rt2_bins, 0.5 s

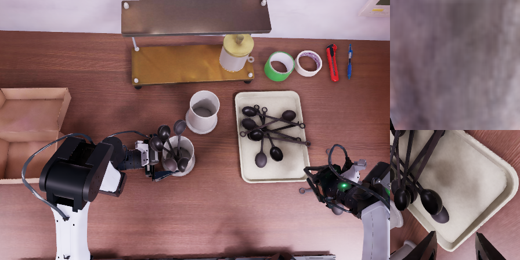R 253 -361 100, 48 30 -83, -71 -43 -56, 34. L 313 16 51, 8 -100 -5, -100 -8 0, 84. Camera 150 2 864, 29 -5 -96, -1 -100 5

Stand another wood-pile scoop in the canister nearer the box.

0 117 80 120 136 188 93 164 128 128 128 128 128 128 64
